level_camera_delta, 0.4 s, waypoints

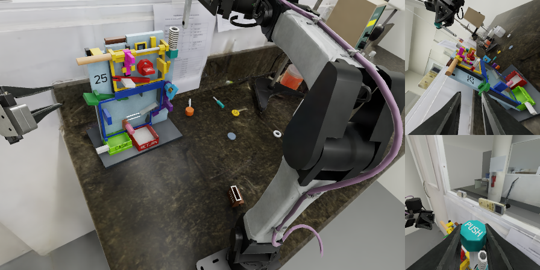R 7 144 523, -99 1 15, 15 1 99, 30. L -226 331 337, 72 2 69, 37 83 -41, 28. Camera 597, 15 74 66, 98 -20 0

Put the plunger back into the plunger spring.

R488499514499501500470 L501499500501500501499
